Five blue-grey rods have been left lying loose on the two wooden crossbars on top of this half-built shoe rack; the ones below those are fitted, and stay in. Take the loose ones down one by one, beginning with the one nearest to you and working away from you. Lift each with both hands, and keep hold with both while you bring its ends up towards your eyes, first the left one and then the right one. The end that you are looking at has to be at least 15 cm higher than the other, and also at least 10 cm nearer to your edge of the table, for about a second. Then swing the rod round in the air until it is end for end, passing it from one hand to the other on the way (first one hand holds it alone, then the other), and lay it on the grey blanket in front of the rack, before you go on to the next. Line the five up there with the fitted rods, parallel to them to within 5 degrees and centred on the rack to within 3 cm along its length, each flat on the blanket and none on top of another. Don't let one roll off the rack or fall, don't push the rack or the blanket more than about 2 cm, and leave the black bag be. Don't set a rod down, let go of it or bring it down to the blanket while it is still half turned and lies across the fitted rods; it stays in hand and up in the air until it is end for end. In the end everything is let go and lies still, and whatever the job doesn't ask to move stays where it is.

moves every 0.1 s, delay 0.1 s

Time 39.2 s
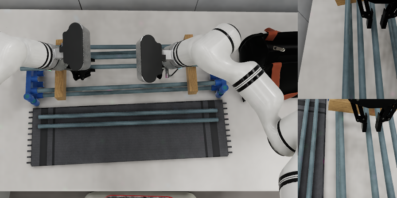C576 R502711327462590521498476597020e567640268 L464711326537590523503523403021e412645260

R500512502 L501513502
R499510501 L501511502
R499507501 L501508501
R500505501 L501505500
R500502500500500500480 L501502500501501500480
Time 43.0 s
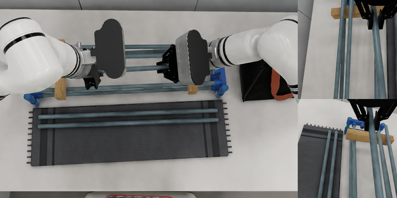C576 R510687316443581513492478597012e584637262 L474679311515596525508524403012e420626271

R501486492503511482490 L498513508500511482490
R500486491502511482490 L499514507499511481490
R498486490500511482490 L501515507498511481490
R498486490499511482490 L503515506497511482490
R496487491499510484490 L503514505496510484490
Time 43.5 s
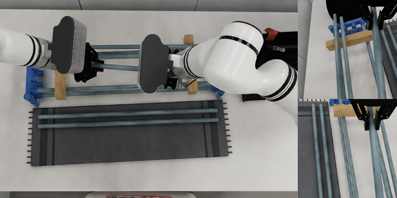C576 R511681311480595524510477597012e572623271 L474685316554583516490525404012e407637261

R495489491498508486490 L503512504495508486490
R496492493498505490490 L503509502496505491490
R497495495498503494490 L502507500497503495490
R497498496 L500505500
R498499496 L499503499
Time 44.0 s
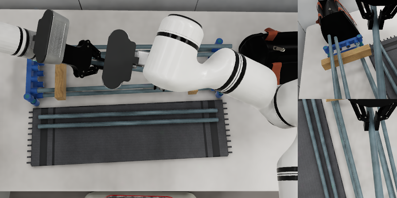C576 R510677309501597523518477596012e556614275 L476688318569572505483523404012e411639263

R498500497 L499503499
R498500497 L499503499
R498500497 L499503499
R498500498 L499503499
R498500498 L499502500
R498500499
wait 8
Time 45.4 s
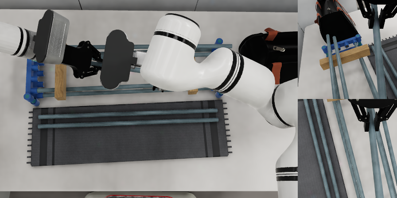C576 R510677309501597522518478596012e555614275 L476689318569572504482522404012e411639263

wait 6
L500500500500500500514
L500500500500500500511
L500500499500500500509
L502498497
R502500501 L502498498
R502500501 L502498498
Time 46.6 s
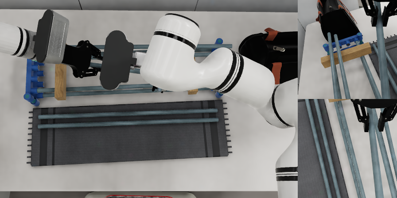C576 R509677308501598522518478596012e555614275 L475690319569572505483522404022e411639263

L498491497500501500506
L494483496500501500506
R500501499499505502490 L488473496496493500500
R500503497498510503490 L484467495492487500500
R498506493496515505490 L486476496491484501500
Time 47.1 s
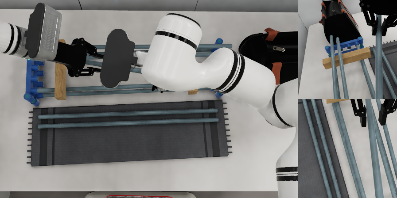C576 R509677308500598522521479596012e556614275 L473683317569572505487519403027e409637262

R497509491494519506490 L490486497490483501500
R496510491493521507490 L495493498490483501500
R495509490494521508490 L497495500489483501500
R494509491495520508490e509508499 L501498501490483501500
R493509491495520509490e510509499 L503500502490483501500
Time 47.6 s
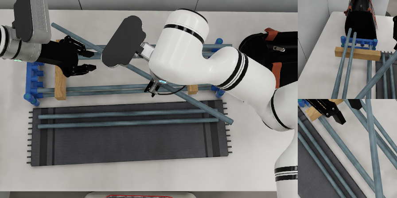C576 R508680305495599514555491583012e556618275 L470675315566575511518499402027e404635260

R492509493496520509490 L506502502489483501500
R492509494497520509490 L508503503489483501500
R490509494498520510490 L512503503490484501500
R489510495498521510490 L513504503490483501500
R489510496499520510490 L515505503489483501500
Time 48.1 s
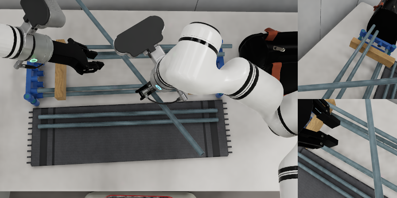C576 R503685301482597513584509553012e562626273 L474676316559579516552478418027e406635261

R488509496500520510490 L515505503489483501500
R487509497500520511490 L515506503489483500500
R486510498501519511490 L516506503490483500500e518504509
R487510500502520510490 L516508502489483501500e519504510
R487510500502520510490 L517509501489483501500
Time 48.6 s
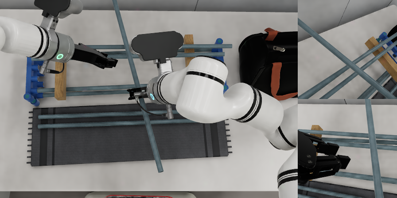C576 R497689300470592524595526518012e565637269 L481680318552584518576464446027e412635265

R486510501503519510490e492530485 L515510501489483501500
R485510501504519509490e488530484 L514511500489483501500
R486510500504517508490 L516517499490485501500
R488508501504514507490 L518522498491488500500
R493504501502508504490 L516523498495493500500
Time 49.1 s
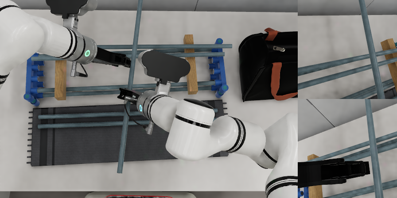C576 R490694302467585541590541487012e562649263 L488687318545588515589458480027e421636269

R496501499 L514520499
Re504493505 L509514499
Re505491506 L505510499
L501505500500500500473
L500502500500500500473
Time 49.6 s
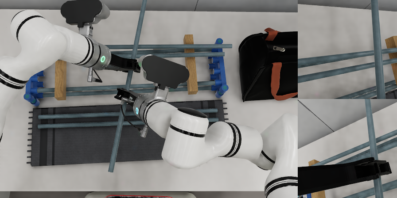C576 R489694302467584544589543483012e561650263 L493694317545588515589458484027e425639268

L500501500500500500485
L501500499500500500489
L500500500500500500489
L501500500500500500489
hold
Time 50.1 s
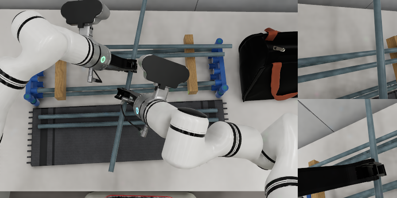C576 R489694302467584544589543483012e561650263 L493694317544588515589458485012e425640268

hold
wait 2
R500500500500499500514
R500500500500500500509
R500500500500500500506
hold
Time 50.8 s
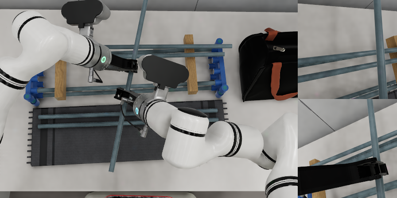C576 R489694302467584543589543484021e562649263 L493694317544588515589458485012e425640268

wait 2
R507494500
R513487499
R528478502501498499500 L498500493500506500490
R539473504502495498500 L497500487500512500490
R541477510504490496500 L494501481500518500490
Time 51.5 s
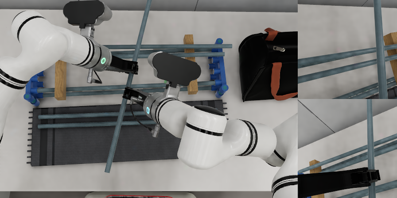C576 R496688301466584543590543488020e567647264 L493694316545588512588458478012e425640268

R536484512506484494500 L493501477500521500490
R531488515506482494500 L492501475499522500490
R528490518506482494500e527491492 L492502475499522500490
R525492522506483494500e520492493 L493503477500522501490
R521495522505482494500 L494504479501522502490
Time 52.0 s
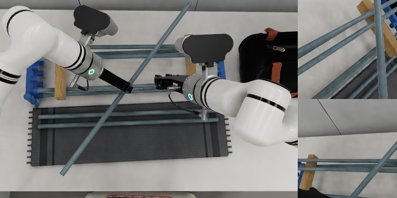C576 R512681308462583540592531522020e584640261 L490695304546589494572459445012e423638268

R516497523505482494500 L495505482503522503490
R513498524506483494500 L495507483504522504490
R509500523506483494500 L496510485505522504490
R508502523506482495500 L497512487506522504490
R505505521505482495500 L497515490507521504490
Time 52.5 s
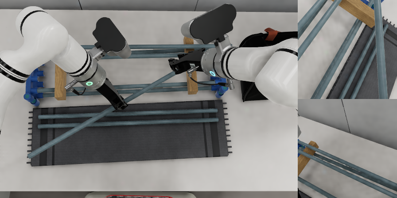C576 R520680319460584535582515556020e588635261 L487699295536592484546468417012e425637270

R504506520505483494500 L497516491507521503490
R501507518506482494500 L498519493508522502490
R500509517506482494500 L499522494508521502490
R499513514506481494500 L499525493508515501490e500519491
R497515512506479494500 L500527492508510501490e496524486
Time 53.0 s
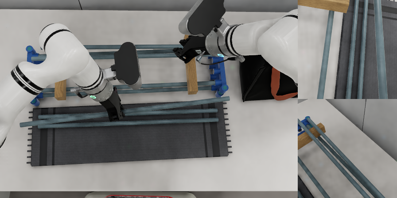C576 R522685329459586530558499581020e585632264 L485709291525596486511483402012e427640268

R498518509505479494500 L500531490508505501490
R497519508506480494500 L501531490508502500490
R497521505506480493500e485506504 L500532491508500500490
R497522503506480493500 L501532492508499500490
R497522502505481494500 L501533491506499500490
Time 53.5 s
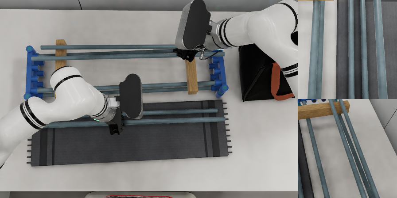C576 R522695333460589524521483596020e579632267 L485724287523597500504499400012e423652260

R498522502505483495500 L501533491504500499490
R498520501503489497500 L501531494
R498518500502494498500 L501530495
R498514500501497499500 L501523497
R499512499 L501516498
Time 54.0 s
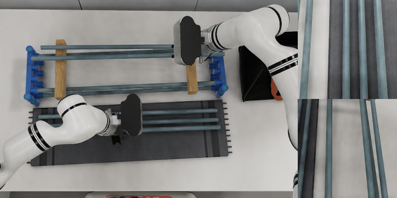C576 R522704334462590521498476597020e575635268 L485739284523597505504504400012e422659252

R500506500 L501507500
R500502500 L500503499
hold
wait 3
L500500500500500500514
L500500500500500500509
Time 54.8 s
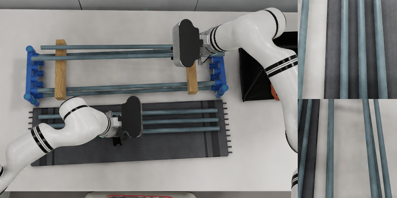C576 R522707334462590521497476597020e574636267 L486743284524597504504503400013e422661251

L500500500500500500507
hold
hold
hold
R499501500 L499490500
R497501500 L499481500
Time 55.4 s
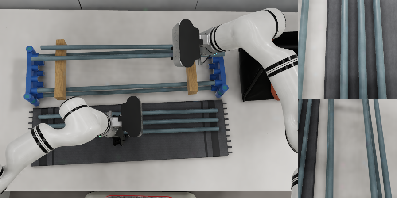C576 R521707334462590521497476597020e574636268 L486742284524597504504503400021e422660251

R492501500 L496461505502500499500
R487501500 L493446510504501498500
R484501499 L486444525507501497500
R484502499 L481449535508501497500
R485502500 L478460548508501497500
